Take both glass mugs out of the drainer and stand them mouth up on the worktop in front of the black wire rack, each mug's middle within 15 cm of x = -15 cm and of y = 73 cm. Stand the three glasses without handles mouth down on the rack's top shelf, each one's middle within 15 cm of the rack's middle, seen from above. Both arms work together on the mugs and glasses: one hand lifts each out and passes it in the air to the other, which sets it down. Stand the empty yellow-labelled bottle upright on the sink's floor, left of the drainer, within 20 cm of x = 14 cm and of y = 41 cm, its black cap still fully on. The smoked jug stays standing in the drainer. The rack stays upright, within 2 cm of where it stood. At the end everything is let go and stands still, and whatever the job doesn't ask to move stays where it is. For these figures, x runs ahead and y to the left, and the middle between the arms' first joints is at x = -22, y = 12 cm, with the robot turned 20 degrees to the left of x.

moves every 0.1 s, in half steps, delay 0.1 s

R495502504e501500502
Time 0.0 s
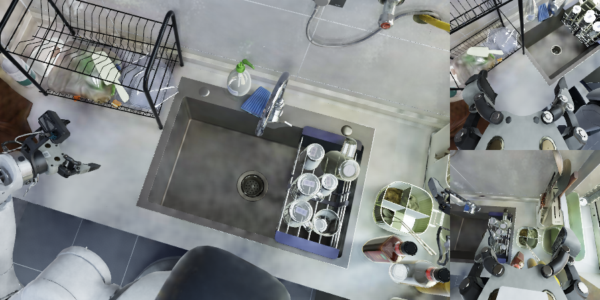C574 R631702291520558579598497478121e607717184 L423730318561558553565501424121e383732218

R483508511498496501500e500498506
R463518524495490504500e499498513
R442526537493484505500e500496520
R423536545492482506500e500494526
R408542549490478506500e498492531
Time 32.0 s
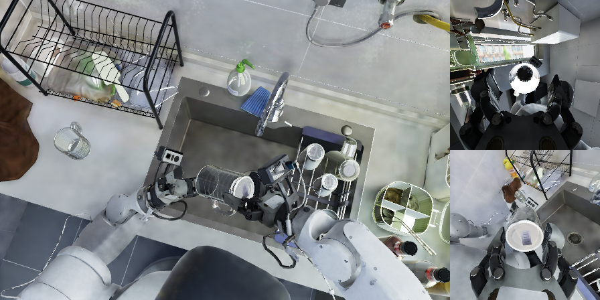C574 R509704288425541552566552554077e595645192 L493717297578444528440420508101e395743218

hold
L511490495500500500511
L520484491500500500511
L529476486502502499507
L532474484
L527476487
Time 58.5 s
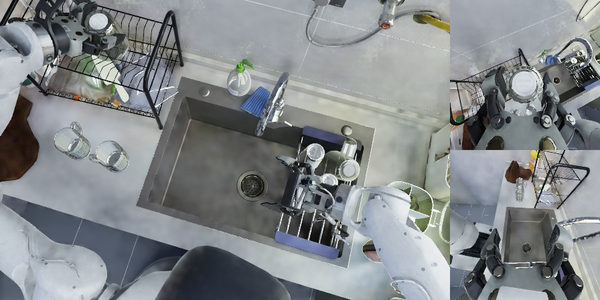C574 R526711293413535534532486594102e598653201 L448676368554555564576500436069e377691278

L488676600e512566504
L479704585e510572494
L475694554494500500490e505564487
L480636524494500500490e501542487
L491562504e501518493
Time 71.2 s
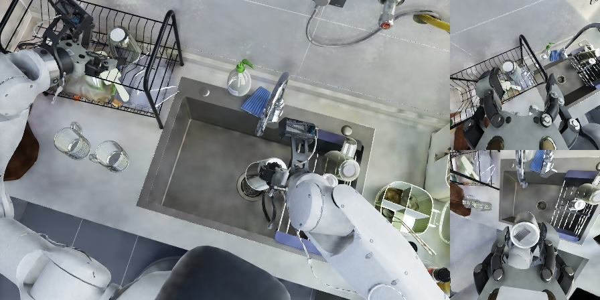C574 R531710299478585548595530491060e595652207 L445691364555553565575503434088e374702271

L567486489519520509500e488454496
L587490481519526509500e489444500
L608500468518532508500e493438505
L625512452516538506500e499434509
L640526430513544505500e507432517
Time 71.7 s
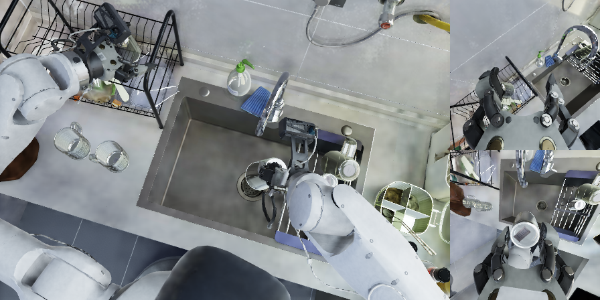C574 R531710299478585548595530491060e595652207 L466687359566545560559518421088e373691271

L647538410508548503500e514432522
L647550391500550500500e523436529
L638558375494552496500e529442533
L623562364489550494500e534450535
L606562360484546494500e538460538
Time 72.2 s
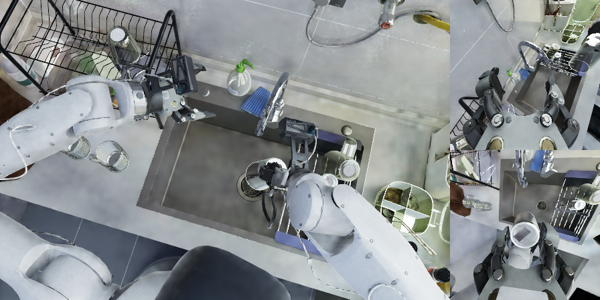C574 R531710299478585548595530491060e595652207 L505697329589540524517519403088e378674279

L587554362482544492500e540468538
L566544373480538493500e538476534
L547534394482530492500e531484528
L533522419484522494500e525490522
L517514452490512498500e516496513
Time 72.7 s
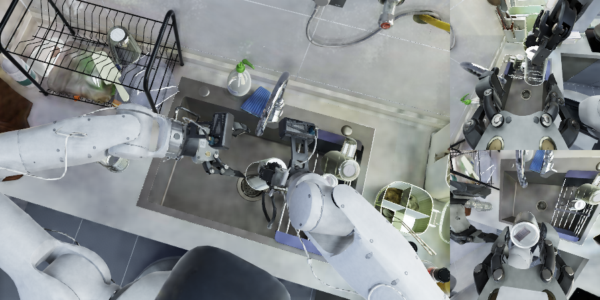C574 R531710299478585548595530491060e595652207 L521706300594533490488504401088e386668286

L507506480e506498504
L500502496
hold
hold
hold
R492482501 L514490496500500500516
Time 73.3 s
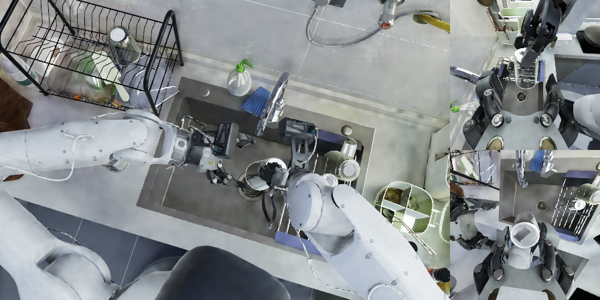C574 R531710299478585548595530491060e594652207 L522706297594533488486502401088e388667287

R486464504 L527478493500500500516
R481446506 L537466491502500499510
R481442506e467458494 L541462494
R483450505e468458492 L533468495
R493464505 L524476496
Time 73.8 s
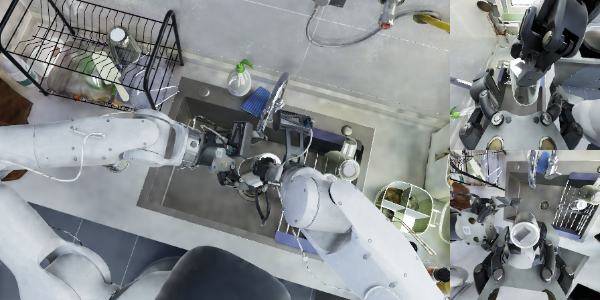C574 R526699300477585548595530491060e590646207 L530700295594533488486502401103e393662290

R499484503 L513486499501500502460
R501496502 L504494500501500502460
L501496502502500499460
L501496502502500499460
L503498501500500500460
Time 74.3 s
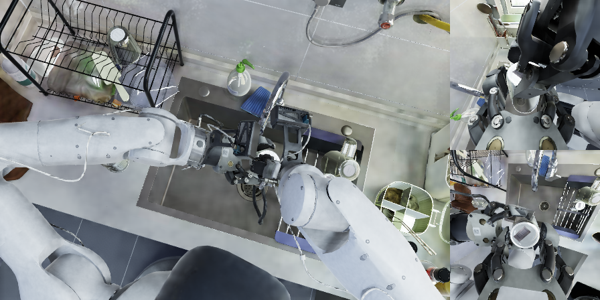C574 R526696300478585548595530491060e588644206 L532699295594533488487502401067e395660291

L502498499500500500460
L500498500500500500460
hold
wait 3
R502500499500502500514
R502500499500502500508
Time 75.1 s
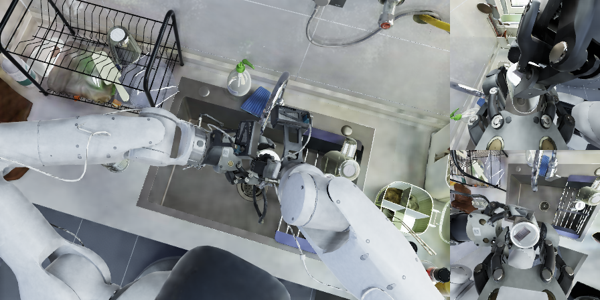C574 R526696300478585548595530491060e588644206 L532699295593534488487502401067e395660291

R500500500500500500507
hold
hold
hold
R514478496
R526456494
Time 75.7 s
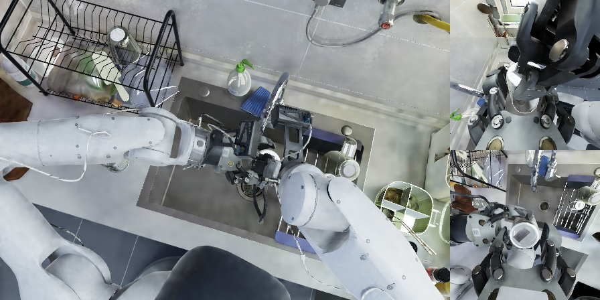C574 R526696299478585547595530491068e588643205 L532698295593533488487502401067e395660291

R544430497
R552420494
R534446499e492480471
R514478503e494488485
hold
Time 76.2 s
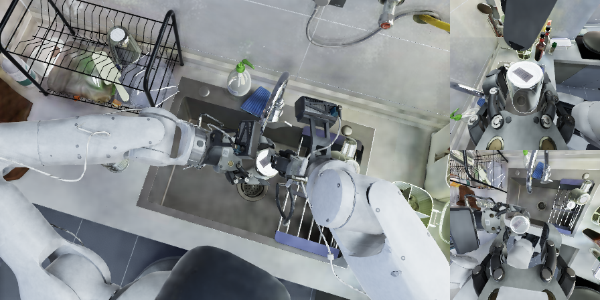C574 R534683298478585548595530491068e587639200 L532698295593533488487502401067e395660290

hold
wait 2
L496490526503496497490e494504496
L477466596509480490490e475514487
L440432692518456482490e450528473
L383406768521436474490e430546458
